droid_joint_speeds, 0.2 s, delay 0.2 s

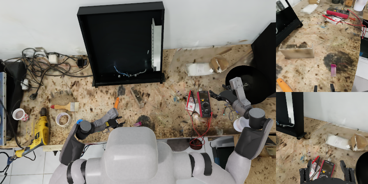R joints -24 40 57 -118 12 56 70, 363 -433 283, 75 29 -59, 35 -94 -1, 70. L joints 27 37 5 -130 2 36 -52, 277 89 94, 29 -66 -69, -91 -41 1, 32. Camera -15 -11 1312, 36 -1 -93, -6 -100 -2

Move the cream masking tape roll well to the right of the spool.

[0.00, 0.00, 0.00, 0.00, 0.00, 0.00, 0.00, 0.00, 0.48, -0.02, -0.93, 0.22, -0.25, -0.25, -0.23, 0.53]
